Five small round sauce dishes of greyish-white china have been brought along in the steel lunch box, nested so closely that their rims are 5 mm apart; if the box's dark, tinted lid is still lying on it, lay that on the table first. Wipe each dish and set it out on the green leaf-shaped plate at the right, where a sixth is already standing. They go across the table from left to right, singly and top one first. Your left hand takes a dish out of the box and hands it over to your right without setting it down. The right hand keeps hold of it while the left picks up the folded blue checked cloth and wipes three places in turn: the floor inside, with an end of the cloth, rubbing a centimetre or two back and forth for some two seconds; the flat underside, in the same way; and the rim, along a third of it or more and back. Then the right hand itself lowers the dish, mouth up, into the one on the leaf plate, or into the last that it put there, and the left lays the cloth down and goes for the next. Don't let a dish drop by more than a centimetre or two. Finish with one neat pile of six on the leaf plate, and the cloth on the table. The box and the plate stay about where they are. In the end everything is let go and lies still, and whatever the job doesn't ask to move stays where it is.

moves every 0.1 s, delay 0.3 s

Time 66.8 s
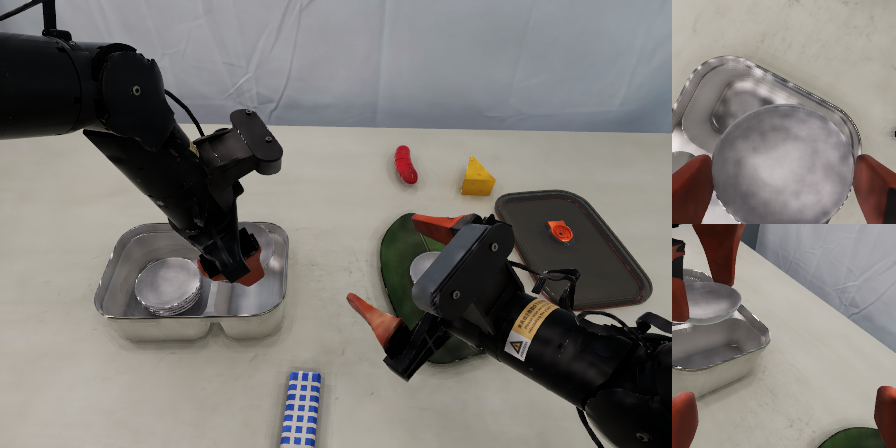C545 R510582323434526571563467570096 L476591332527594522548507412077

R494498497 L529481499507501494490
R496498498 L520484502505500495490
R497499498 L511487503503500497490
R497499498 L507489504503500498490
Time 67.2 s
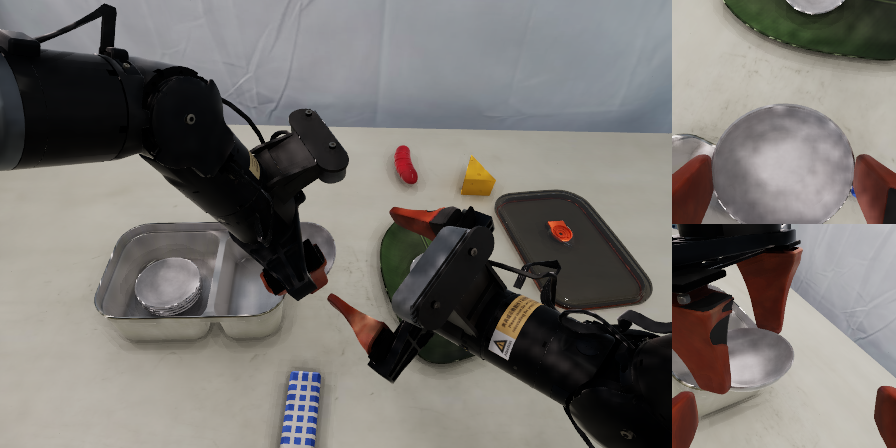C545 R505580322431523569558462572096 L491587328535590528544511411077

R497499498 L505491504503500498490
R498500498 L505492503
L505492503
L504492503
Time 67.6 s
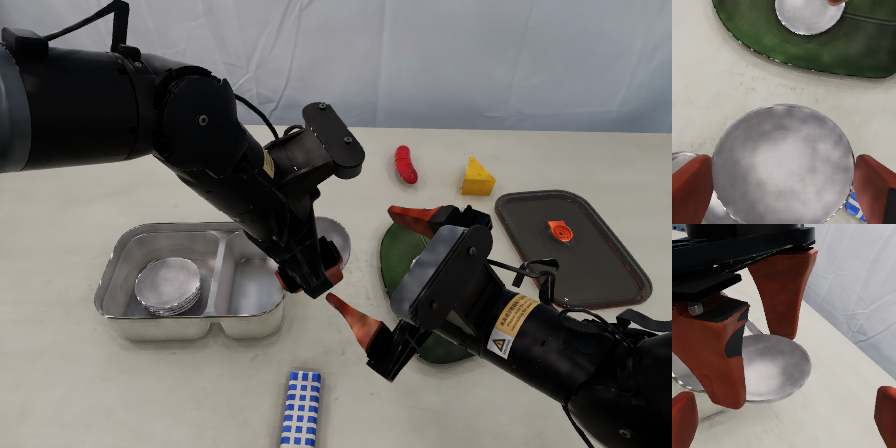C545 R505580322430522568558461572096 L494586328536588529544512411077

L504493503
L503494503
L501496502
L500497501
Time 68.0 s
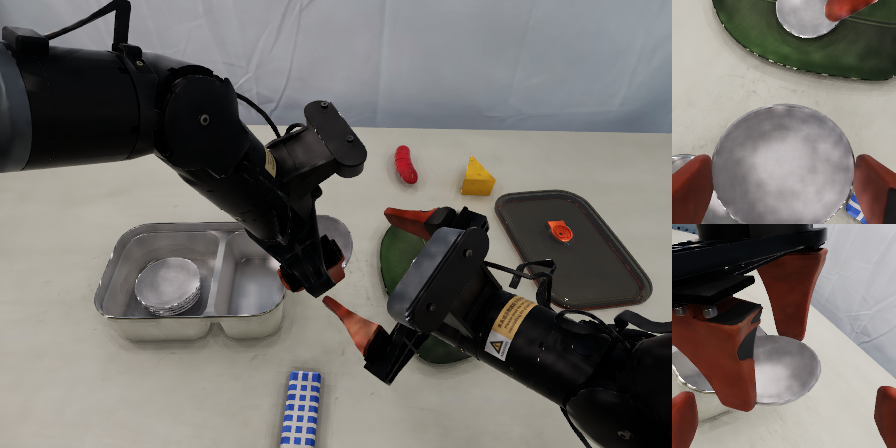C545 R504580321430523567557461572096 L495585329537588530544512411077

L500499500
hold
R498500503
R495501505
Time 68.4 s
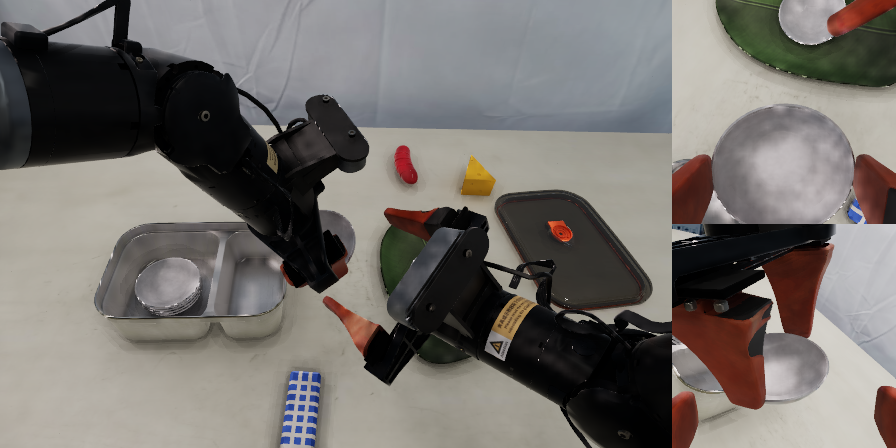C545 R504580321430523567557461572096 L495584329537587531544513411077

R488503510
R483507515
R480510518500501500500
R480511519
R484509516
R488506513
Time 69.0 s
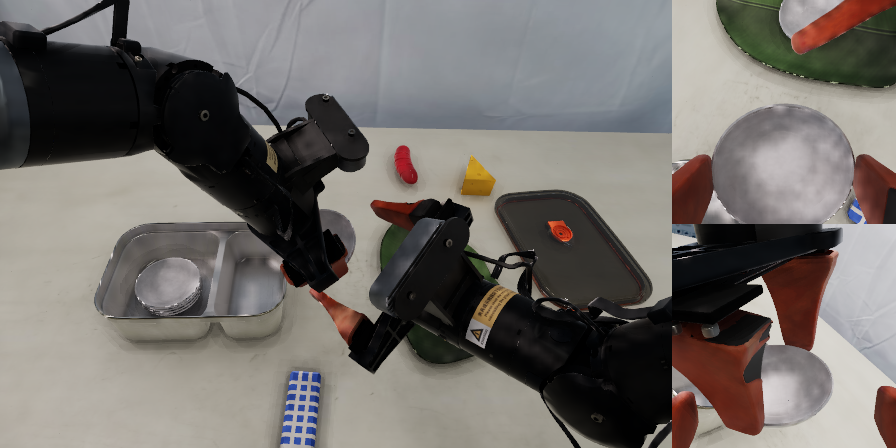C545 R500580324429522567557461572096 L495584329538587531544513411077

R494504508
R497503504
R499503502
R500503502
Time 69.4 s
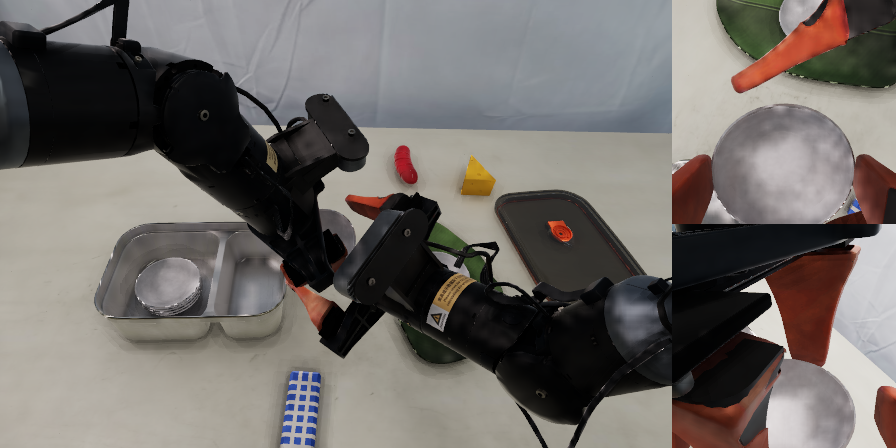C545 R495583329429522567557461572096 L495584329538587531544513411077

R500503502
R500503502
R500501502
hold
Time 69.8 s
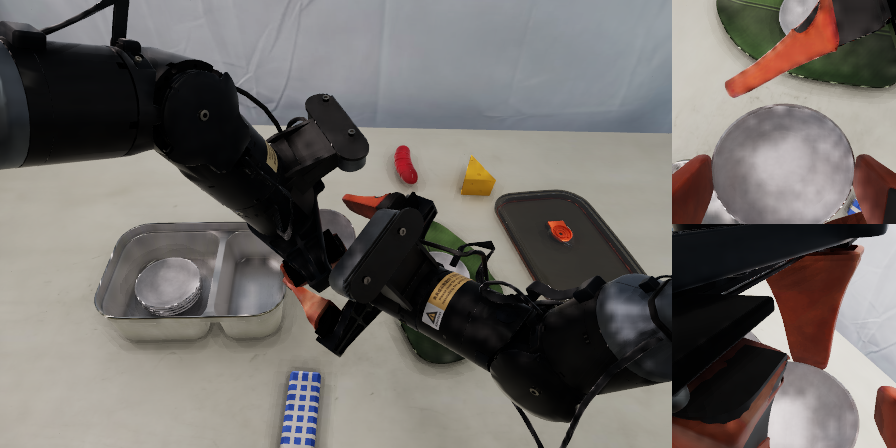C545 R494583329429522567557461572096 L495584329538587531544513411077

hold
hold
hold
hold
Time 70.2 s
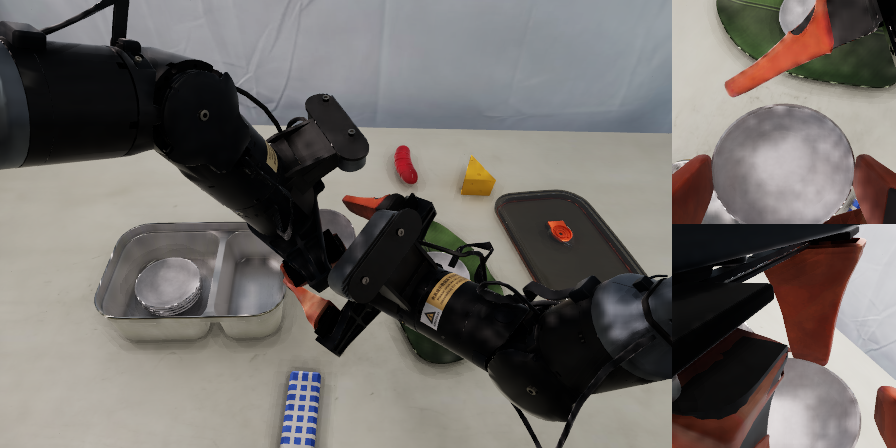C545 R494583330430522568557461572096 L495584329538587531544513411077

R500500499500500500488
R500500499500500500488
R500500498500500500494
R500500497
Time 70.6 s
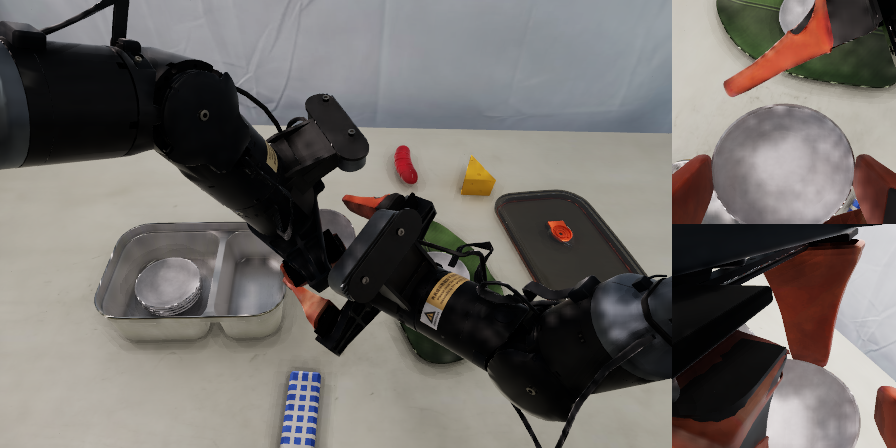C545 R494583330430522568557461572094 L495584329538587531544513411077

R500500497500500500495
R501500498500500500495
R501500498
R501501498
